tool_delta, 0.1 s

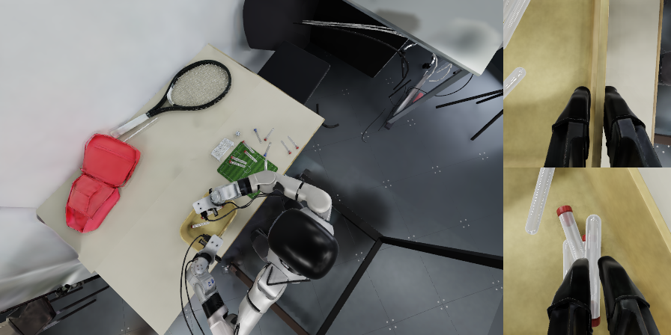R -186 841 26, -48 83 -27, -47 2 88, 10. L -140 830 -103, 24 83 50, 83 9 -54, 5. Camera 880, 0 97 24, 100 0 0

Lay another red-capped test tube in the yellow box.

R494507507498497500513 L500500500500500500495
